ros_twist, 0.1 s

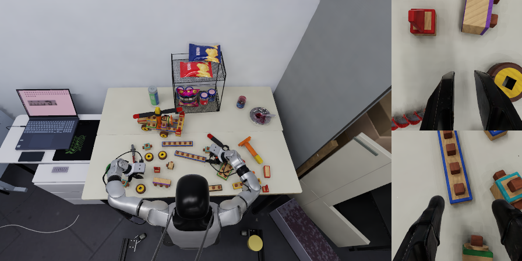R 353 -96 62, 29 65 -70, 91 -42 -1, 45. L 243 279 58, 0 -50 -87, -100 -1 1, 19. Camera -157 8 1169, 53 -2 -85, -1 -100 2

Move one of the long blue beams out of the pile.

right_twist: {linear: {x: 0.021, y: 0.086, z: 0.004}, angular: {x: 0.00, y: -0.01, z: 0.29}}
right_gripper: {position: 0.046}
left_twist: {linear: {x: 0.000, y: 0.000, z: 0.000}, angular: {x: 0.00, y: 0.00, z: 0.00}}
left_gripper: {position: 0.020}
